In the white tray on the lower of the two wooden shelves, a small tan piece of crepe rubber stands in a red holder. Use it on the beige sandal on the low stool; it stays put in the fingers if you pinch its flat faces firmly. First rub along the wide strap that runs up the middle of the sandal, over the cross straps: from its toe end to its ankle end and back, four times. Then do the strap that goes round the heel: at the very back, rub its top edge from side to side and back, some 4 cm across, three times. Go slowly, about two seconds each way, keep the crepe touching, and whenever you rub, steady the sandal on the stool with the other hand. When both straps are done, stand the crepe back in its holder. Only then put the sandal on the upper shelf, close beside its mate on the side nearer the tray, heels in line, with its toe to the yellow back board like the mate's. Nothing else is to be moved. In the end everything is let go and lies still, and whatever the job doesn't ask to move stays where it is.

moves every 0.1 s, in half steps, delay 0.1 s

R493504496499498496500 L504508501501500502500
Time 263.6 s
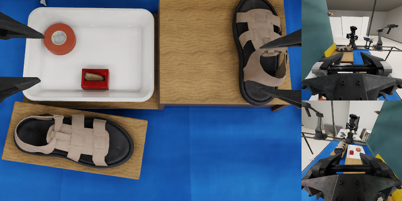C578 R548627289401512503501484599065 L461617289600499500500495400065

R485508490495496491500 L507514504502500506500
R466514477491492482500 L517534508506500513500
R450510465487490477500 L525550514508498519500
R438514460486490473500 L526568519511498522500
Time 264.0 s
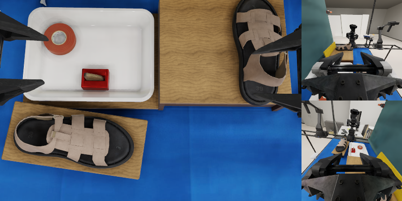C578 R543632286403523499497488599065 L463622290600505499499498400065

R435516456485490471500 L527576521509498524500
R454506470491494482500 L519556515508498519500
R451506468491496484500 L515554514506500519500
R444508464490498480500 L513562515504500522500
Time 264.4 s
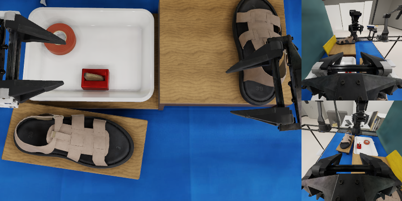C578 R535636280408539494491496600065 L467633292598517500499502400065

R449510467492500481500 L511556518506500519500
R448508465496502485500 L507556517504500520500
R441510461500504485500 L504562515502500522500
R446508466505502490500 L503556516501500518500
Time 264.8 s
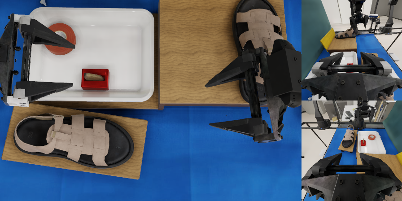C578 R526642275415552492495506600065 L468643294595530500499505400065

R442508465508502493500 L500558515500500521500
R437512464508504491500 L496562516498500521500
R444510466507504494500 L496556514500500521500
R442508465506506498500 L492558515498500521500
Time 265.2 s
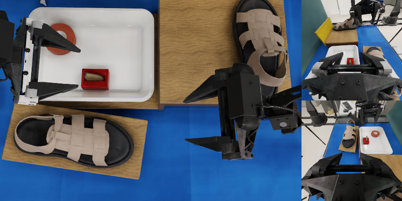C578 R517648268419559497498503600065 L468654296590543499497504400065

R440510465502510501500 L489560514498500521500
R445506468504508501500 L489552514497500520500
R452500470506506505500 L489544512496500516500
R457498475502506508500 L490534509498500513500
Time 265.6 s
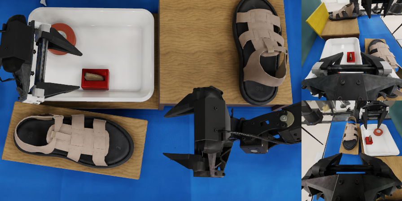C578 R508654263421562502505502600065 L466663298584554498496503400065

R462494478502506508500 L490528507496498509500
R468490482504504507500 L491522505498498507500
R472484483502504508500 L493518506498498507500
R476480488500504508500 L495512506
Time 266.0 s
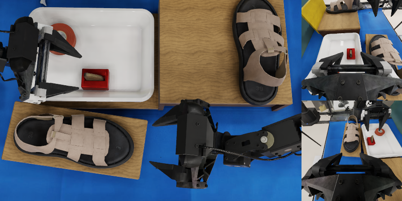C578 R503657260421562506509501600065 L465668299581558497495502400065

R480480489500502508500 L495510506497498505500
R481480491500502508500 L495508506
R481480491501502510500 L495508506499498502500
R482480489501502510500 L495508506499498502500
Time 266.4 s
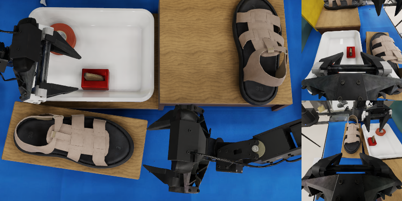C578 R501659259421561508510501599065 L464670299580560497496501400065

R485476490502502508500 L497506505
R488472493502500508500 L497504503
R491470496500500508500 L497500505
R493470498500500506500
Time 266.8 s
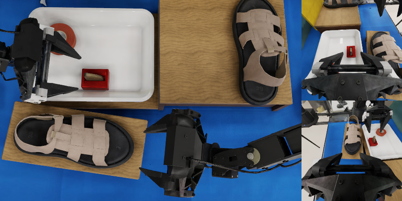C578 R500660258421560509511500599065 L464670299579561497495501400065

R493468498500500506500 L497500505
R493468498498500507500
R496474499500498506500
R498476499500498506500
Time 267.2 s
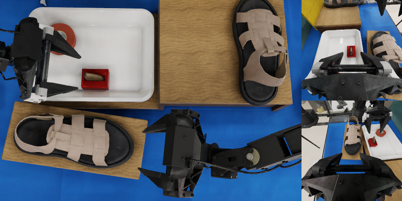C578 R499659258420559509511500599065 L464670299579561497496500400065

R498482501
R500488500
R500494500
hold
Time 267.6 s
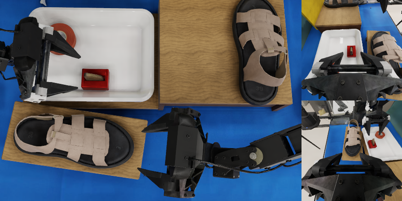C578 R499656258419558509511500599065 L464670300579561497496500400065

hold
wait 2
L504502499
L506506498
L515516500501500502486
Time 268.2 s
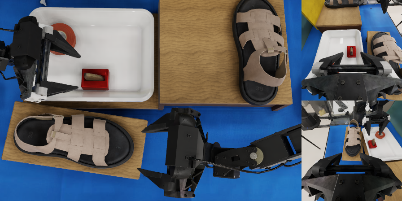C578 R499656258419558508511501599065 L464670300580560498497500400065

L522522498499500502486
L528526496499500502479
L532520497499500498486
L530516497499500498492
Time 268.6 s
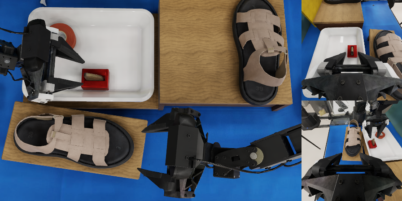C578 R499656258419558508511500599065 L467676300578562499498500400039

L522506498
L520504496501502498490
L520506496501504498491
L519508494501504498495
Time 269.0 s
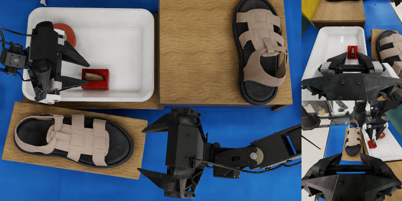C578 R499656258419558508511501599065 L469678301578563499500499400030

L520508496
L517506495
L515506494
L513500494
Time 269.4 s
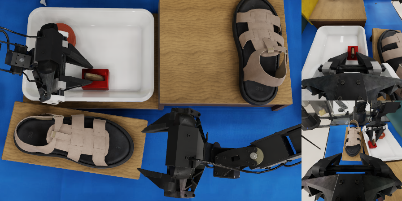C578 R499656258419558508511501599065 L470680301578562499500499400029

L513496494
L513494494503504497471
L510496493503504497471
L508496493501504498484
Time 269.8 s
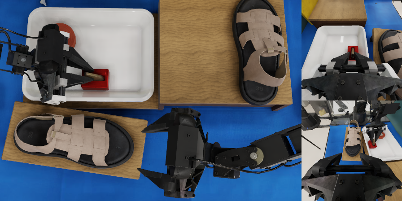C578 R499656258419558508511501599065 L470680301578562499500499400003

L509496495
L507496496
L505498496
L503498497
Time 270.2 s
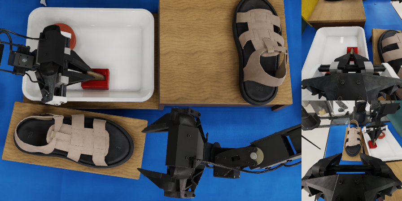C578 R499656258419558508511501599065 L471680301579562499498500400003

hold
hold
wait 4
R496504501500500500495 L500494500
R494508500500500500495 L500488500
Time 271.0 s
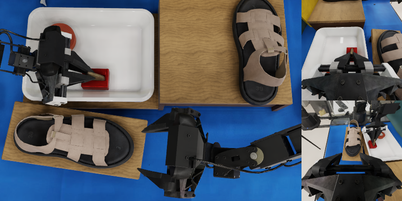C578 R499656257419558508511501599064 L471680300579561498498500400003

R488518501499500498483 L500472500
R482528503501498496486 L500460500
R476536505501498496477 L502450499503502497498
R474538510501498496484 L501448498503502495498
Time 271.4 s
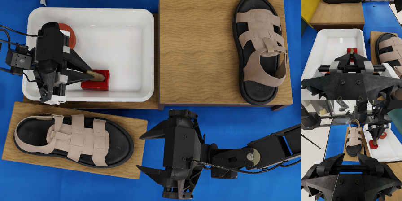C578 R497659257419558507509501600041 L471675300579561498499498400003

R472538510501498496476 L500446494503504489498
R472536510501498496484 L501446489501508483498
R474536510501500498482 L499444482501510475498
R474536510501500498490 L493444477499512469498
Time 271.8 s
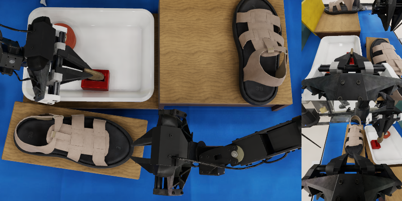C578 R493664258420560505508501600012 L473665297584553494493499400003

R477534507501498498489 L495446462498516471498
R479532508501500498495 L500452450497520476498
R482524509 L506462436498524486498
R486524508 L509470422500530494498
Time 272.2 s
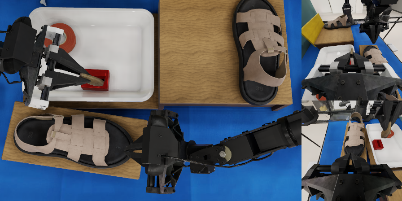C578 R491668258420560505507501600000 L473656289590539483482499402003

R486518508 L512472428501528498498
R488520510 L515468429501526498498
R488522510 L513472432502524499498
R488520510 L512476440504520499498
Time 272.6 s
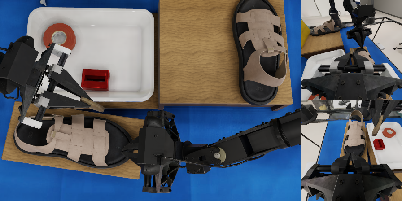C578 R489671258420560505507501600000 L475652276586539467465499406003

R488522508 L513490450504512499498
R488520508 L516502462502506499498
R490518507 L514506471
R493516510 L512512478
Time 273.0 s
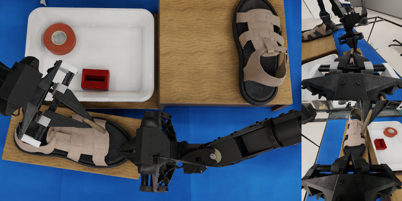C578 R488672258420560505507501600000 L477652267584539462458500409003

R494514508 L512514484
R496514509 L511512488
R496516509 L510510491
R496516507 L510510493
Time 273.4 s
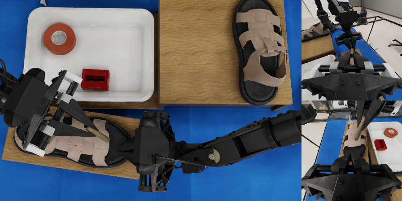C578 R487673258420560505506501600000 L478654264584539462459500409003

R496516507 L507506494
R498514509 L507506496
R502514508 L508506493
R502514508 L508506493
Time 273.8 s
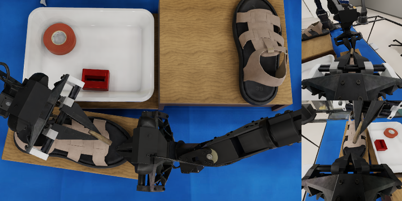C578 R487673258420560505507501600000 L479656263584539463459500409003

R502512506 L505502496
R502512506
R502512508 L502498501
R504512505 L502498501
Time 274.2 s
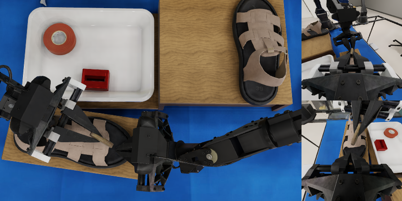C578 R487673258420560505507501600000 L479656263584539463459500409003

R504510505
R504510505
R504510505
R504510505
R504510507
R504510505
R504510505
R504510505
R504510505
R504510505
R502508506
R504510505
R504510507 L502502499
R502508506 L504506501
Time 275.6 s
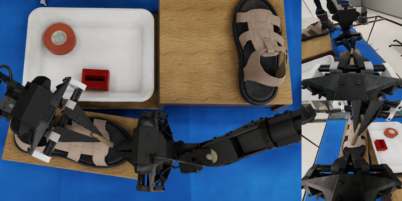C578 R487673258420560505507501600000 L479656263584539463459500409003

R504510505 L504514499
R504510505 L504518499
R504510505 L502518499
R504510505 L500520500
